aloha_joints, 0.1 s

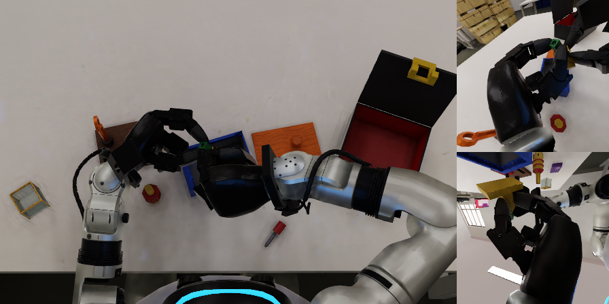R joints -61 -58 81 -25 -89 -13 -23, 263 6 104, 79 35 -51, -54 78 -30, 11, tips 6 76 128, 5 95 124, -40 44 61. L joints -4 11 -3 -9 -11 18 -30, 282 27 120, -25 -97 2, -96 25 -12, 12, tips -1 -77 129, -1 -93 130, -41 -42 56. Camera 0 -15 874, 34 0 -94, -2 -100 -1
[-0.067, 0.196, -0.052, -0.149, -0.187, 0.316, -0.530, 0.13, -0.001, -0.077, 0.129, -0.001, -0.093, 0.130, -0.041, -0.042, 0.056, -1.073, -1.020, 1.414, -0.434, -1.550, -0.228, -0.396, 0.12, 0.006, 0.076, 0.128, 0.005, 0.095, 0.124, -0.040, 0.044, 0.061]

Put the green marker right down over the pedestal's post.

[-0.071, 0.197, -0.053, -0.135, -0.188, 0.305, -0.537, 0.26, -0.002, -0.076, 0.129, -0.001, -0.093, 0.131, -0.041, -0.042, 0.056, -1.071, -1.020, 1.412, -0.434, -1.549, -0.225, -0.399, 0.00, 0.006, 0.076, 0.128, 0.005, 0.096, 0.125, -0.040, 0.044, 0.061]
